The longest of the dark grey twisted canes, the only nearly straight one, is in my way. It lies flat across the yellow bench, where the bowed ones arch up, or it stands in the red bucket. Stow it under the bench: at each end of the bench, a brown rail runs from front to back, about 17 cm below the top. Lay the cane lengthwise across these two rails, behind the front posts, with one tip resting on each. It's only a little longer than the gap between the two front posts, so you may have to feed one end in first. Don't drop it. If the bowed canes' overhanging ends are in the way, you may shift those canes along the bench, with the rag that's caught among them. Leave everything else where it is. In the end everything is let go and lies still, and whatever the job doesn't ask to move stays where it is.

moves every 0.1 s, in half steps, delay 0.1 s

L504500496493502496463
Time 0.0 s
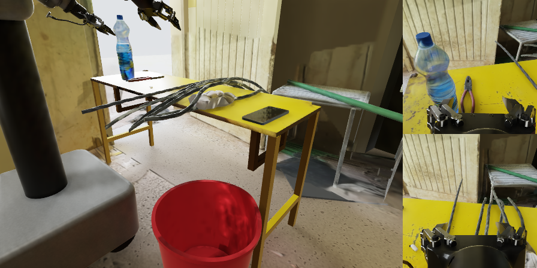C523 R468498471547556568582502443088e434460328 L395503540562560551562502422088e258463492

L507500490484504490463
L506498492477506486473e476442535
L507500490473508484491e472428545
L507500493472508486500
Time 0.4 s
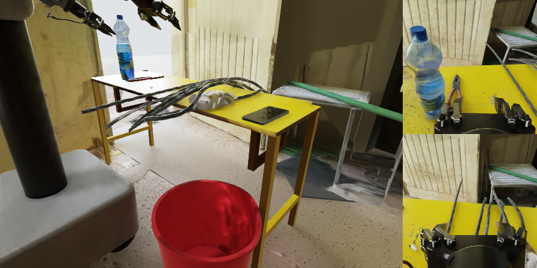C523 R468498471547556568582502443088e434460328 L398502536570560539558485420052e255457495

L510500490469504486500
L513496493469502486500e493472518
L514498492466502486500e497470525
L516500493467500490500
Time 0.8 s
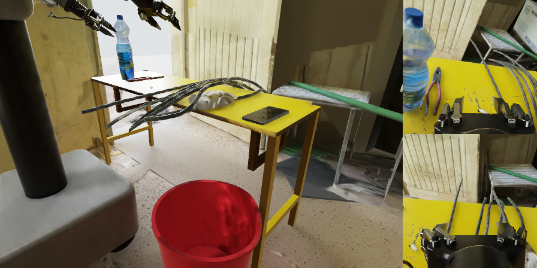C523 R468498471547556568582502443088e434460328 L401502532578559522551460424051e253451499

L520496492466498491500
L528494489465498493500e520500531
L530498490465496496500e525496542
L533504490466496503500
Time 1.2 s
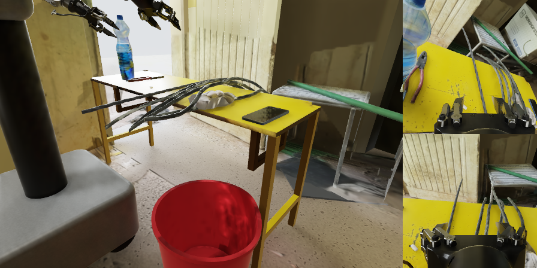C523 R468498471547556568582502443088e434460328 L406501529581558507549438439051e256451504

L538506487466494508500
L551506486467496510500e564534550
L557508483469498514500e575528561
L558518487473502521500
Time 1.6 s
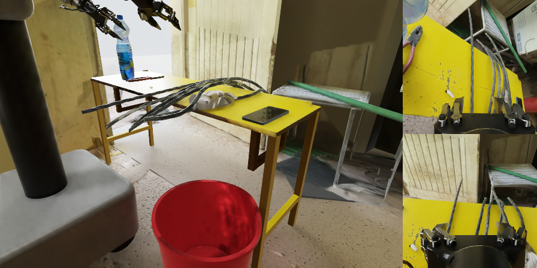C523 R468498471547556568582502443088e434460328 L413503525577564494556428458051e267457512

L564516485477504523500
L566520487484504524500
L566524487489506523500e613516554
L562528486494506523500e610504551
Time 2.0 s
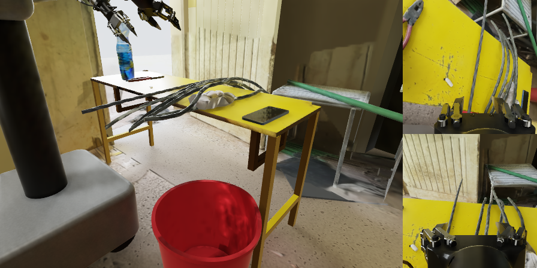C523 R468498471547556568582502443088e434460328 L425508521564575481568434468051e288466521

L557534489500506525500
L558534482501508524500
L558536485504508524500
L555538485508508523500e602480528
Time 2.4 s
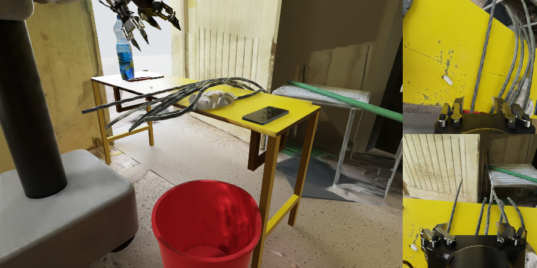C523 R468498471547556568582502443088e434460328 L436516518548585479577447464051e310468528

L554538483511508520500e596468528
L550544487514508520500
L548546486516508518500
L547546485517510517500e591472506
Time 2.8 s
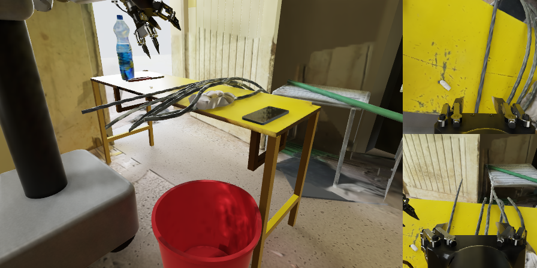C523 R468498471547556568582502443088e434460328 L446524515534592484581462456051e331465531

L545548486518510516500e589462507
L544548490521512516500
L540546489521512516500
L524530493513506510500e559468497
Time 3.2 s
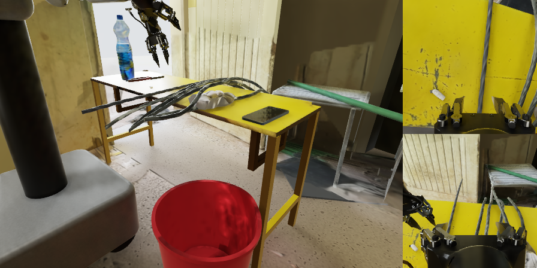C523 R468498471547556568582502443088e434460328 L455534512523597495581478446051e348460530

L520524494513504507500e551460503
L520524506518506510500
L523524492514508509500
L517520494511504509500
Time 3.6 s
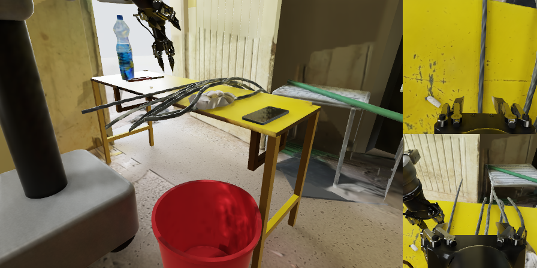C523 R468498471547556568582502443088e434460328 L460539510517598503579488441051e359455528

L508514503507502504500e533468501
L508510500506502503500e530460504
L507508510510502504500
L510510499508504506500
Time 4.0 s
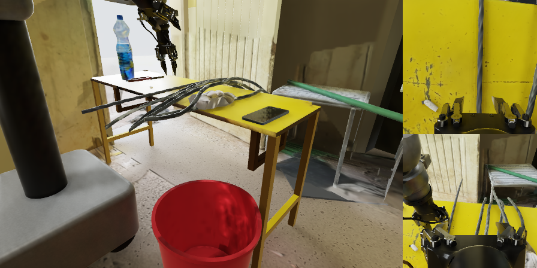C523 R468498471547556568582502443088e434460328 L462542510514599508579494439051e366451527

L510510496507504504500
L508510500507502504500e530480490
L507510501507502504500e528476492
L507504504
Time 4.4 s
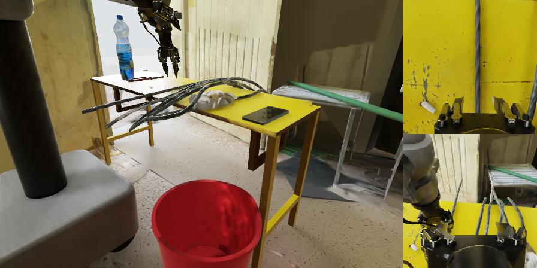C523 R468498471547556568582502443088e434460328 L464544509511599512577499437051e371449524

hold
hold
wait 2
L503518503
L504534504
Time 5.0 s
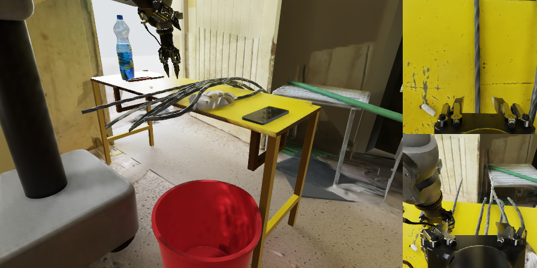C523 R468498471547556568582502443088e434460328 L465545509511598514577500436051e373448524

L501540504
L499526501
L500520503
L501520501
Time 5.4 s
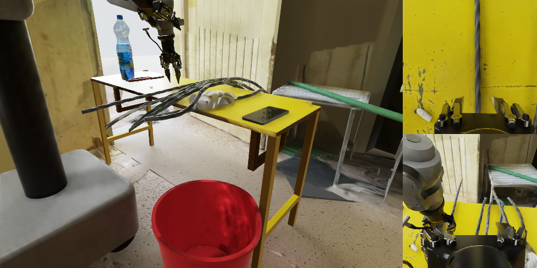C523 R468498471547556568582502443088e434460328 L466550510511598514577500437051e374450522

L500522500
L500520500
L500518500
L499518501
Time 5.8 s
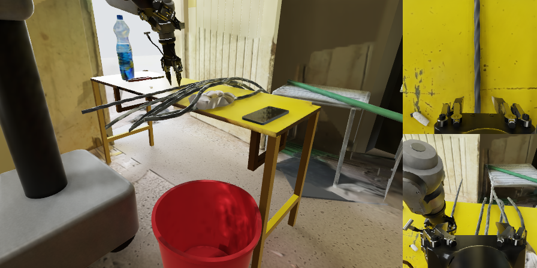C523 R468498471547556568582502443088e434460328 L466553511511598514577500437051e375451520

L500518500
L500512500
L499506499
L499504499
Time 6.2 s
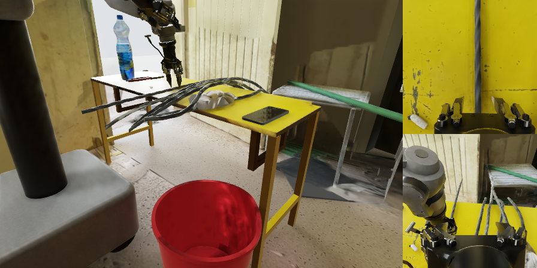C523 R468498471547556568582502443088e434460328 L466556511511598514577501437051e375452519

L499504499
L499504499
L499502499
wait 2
L499502499499500501460
L499502499499500501460
L492488497497506497460
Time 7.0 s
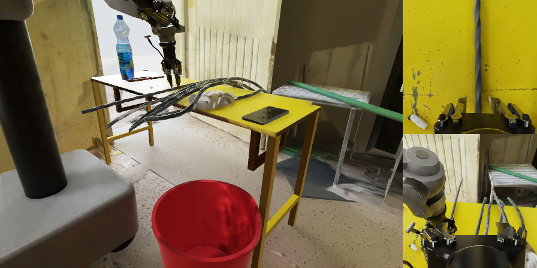C523 R468498471547556568582502443088e434460328 L466556511510599514577501436030e375452520

L484474496497512494479
L473458496497522492490
L469446491499530487489
L462448487499532487489
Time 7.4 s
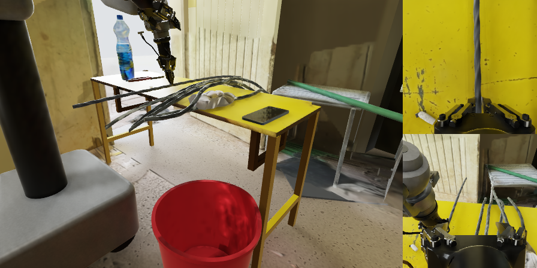C523 R468498471547556568582502443088e434460328 L462551510516598510569496428011e368450526

L458452483500534489490
L453462479501536490490
L451470476503536489490
L448482473503536489490e445460538
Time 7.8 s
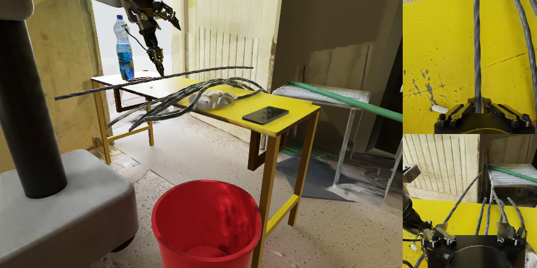C523 R468498471547556568582502443088e434460328 L453543507526597505549492413011e354444537

L443488472501536490490e450456532
L441496474506536492490
L441502474507534490490
L441506466506534492490
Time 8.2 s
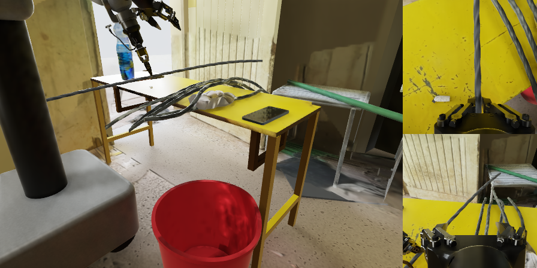C523 R468498471547556568582502443088e434460328 L442542502534594501525492403011e343438543

L439510467506534492490e469462517
L441514469506534492490e479458516
L441516474507534493490
L443520474507532493490
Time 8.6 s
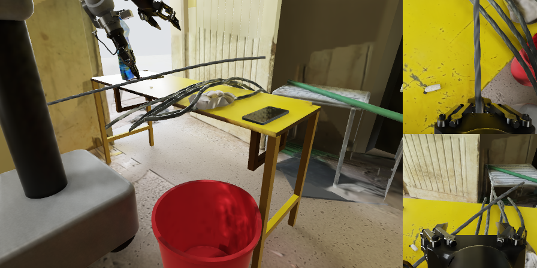C523 R468498471547556568582502443088e434460328 L431545495540591495499495400011e336433546

L446520474507530493490
L465512484503518497490e499480504
L473510487503514497490e507478504
L479508490506518494490
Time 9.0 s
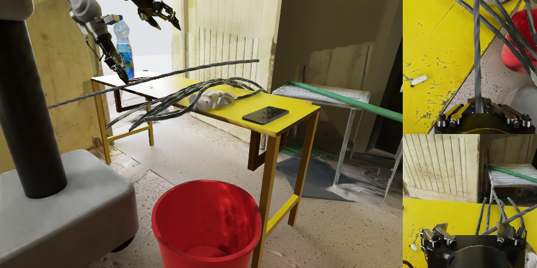C523 R468498471547556568582502443088e434460328 L422548490543590491481499402011e332431547

L470512484504516499490
L479510490504512499490
L492502497503508497490
L493502499501506499490
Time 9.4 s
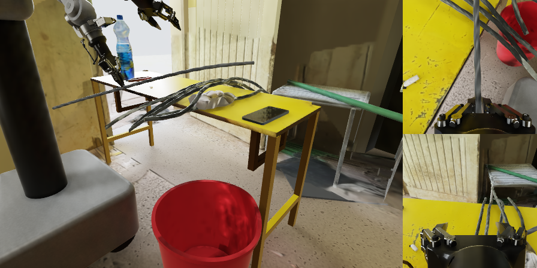C523 R468498471547556568582502443088e434460328 L417551487544589489471503404011e332429547

L493502499501506499490
L490504496503508497490
L490504496503508497490e507490501
L490506496501508499490e508490500
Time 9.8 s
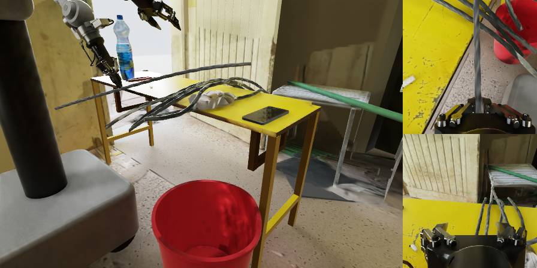C523 R468498471547556568582502443088e434460328 L415552486544589488466504406011e332429547

L494502497501506499490
hold
hold
L503498503
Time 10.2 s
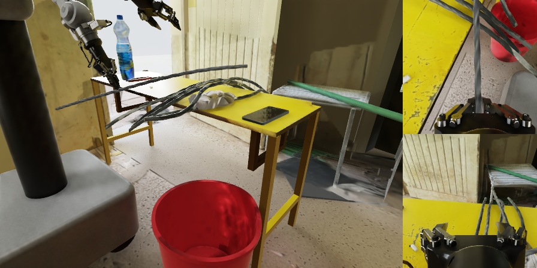C523 R468498471547556568582502443088e434460328 L413553485544589487463505407011e333428547

L503498503
L503498503
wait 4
L490508496500510497490
L482514490500518497490
L463528486501526499490
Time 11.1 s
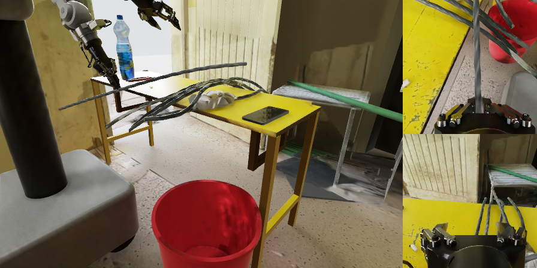C523 R468498471547556568582502443088e434460328 L413553484545588485459506409011e333427547

L460532483501534496490
L452538480503536497490
L453540482506536497490
L455542477507536496490
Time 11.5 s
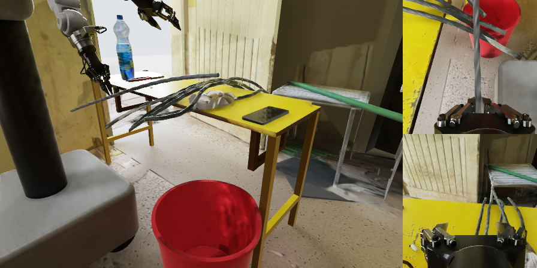C523 R468498471547556568582502443088e434460328 L405559480544586476438509422011e334427547

L456542479508536494490e511518494
L453544476508536494490e513524493
L456546473510534496490
L462550473513534493490
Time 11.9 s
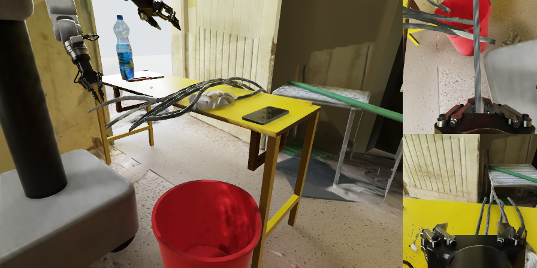C523 R468498471547556568582502443088e434460328 L398566476541586470420518442011e338430546

L469550474516534490490
L476556479518530490490
L487558482520528489490
L501554487520520489490
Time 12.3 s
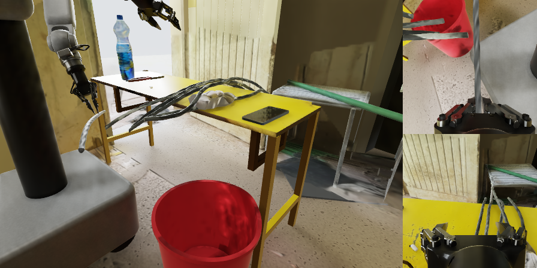C523 R468498471547556568582502443088e434460328 L394576471541586471411531465011e345437543

L513552496518514487490e517552475
L523544506517510486490e507550479
L530540516517504486490
L538530524517500483490
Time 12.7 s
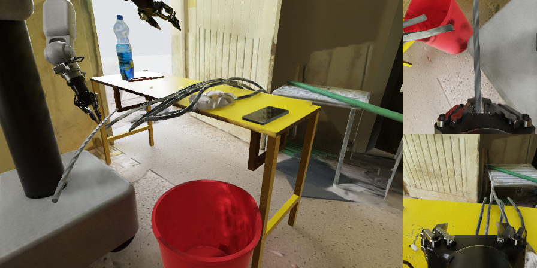C523 R468498471547556568582502443088e434460328 L397585472547585479412544479011e349446538

L540526528514498483490
L538522535513494484490
L540518540513492484490
L538514541511492483490
